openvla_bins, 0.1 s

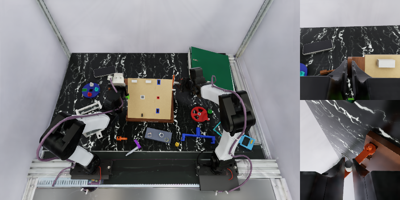R 162 -100 1075, -23 -20 95, -7 98 19, 13. L -146 -98 963, 4 -85 53, 100 3 -2, 8. Camera 968, -1 -51 -86

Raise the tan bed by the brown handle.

128 131 126 143 128 127 0 128 128 128 128 128 128 0
